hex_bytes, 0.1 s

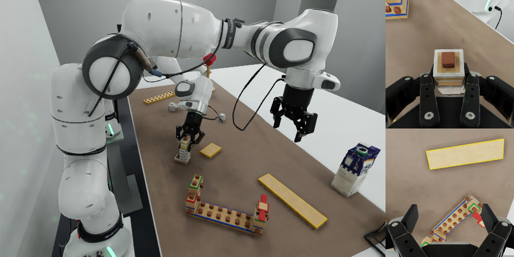R 298 369 554, -1 100 0, 39 0 -92, 87. L -37 564 739, -30 69 -66, -91 -1 40, 40. Camera 647, 0 53 85, 100 0 0

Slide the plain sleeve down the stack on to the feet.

80080080080080080000080080080080080080034D
